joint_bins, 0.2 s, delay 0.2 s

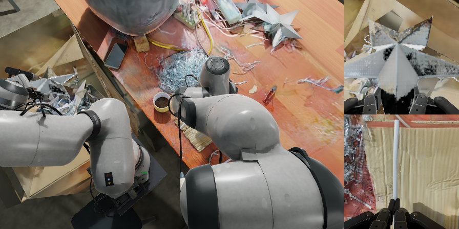R joints 59 27 -8 -123 4 150 52, 373 206 56, 3 0 -100, -9 -100 0, 6. L joints -31 -42 144 -128 4 165 84, -128 771 -13, 32 20 -92, 54 -84 0, 53. Camera 35 28 966, 22 25 -94, 75 -66 0

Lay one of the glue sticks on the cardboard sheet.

128 132 128 129 129 131 128 1 122 124 134 133 128 128 125 40
